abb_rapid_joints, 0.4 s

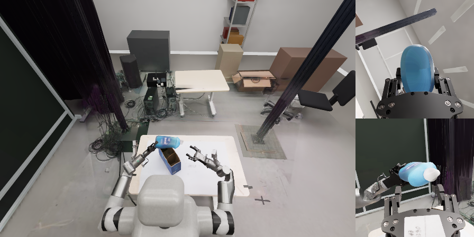R joints -2 18 9 -106 39 12 64, 407 -121 376, 39 86 33, 92 -39 -6, 62. L joints -2 26 8 -101 -107 38 -24, 466 111 371, 56 -73 40, -43 17 89, 51. Camera -107 -44 1249, 68 1 -73, 3 -100 1
T_ROB_R: MoveAbsJ [-1.6,18.5,8.7,-105.9,38.8,11.9,64.4], vmax, fine, tool0;
T_ROB_R: g_MoveTo 62.1;
T_ROB_L: MoveAbsJ [-2.3,26.1,7.6,-100.8,-106.8,38.0,-24.2], vmax, fine, tool0;
T_ROB_L: g_MoveTo 50.8;

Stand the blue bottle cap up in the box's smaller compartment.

T_ROB_R: MoveAbsJ [1.2,18.9,4.6,-103.5,41.9,8.8,65.6], vmax, fine, tool0;
T_ROB_R: g_MoveTo 61.6;
T_ROB_L: MoveAbsJ [-0.7,23.2,8.0,-98.5,-109.1,38.3,-28.2], vmax, fine, tool0;
T_ROB_L: g_MoveTo 10.3;
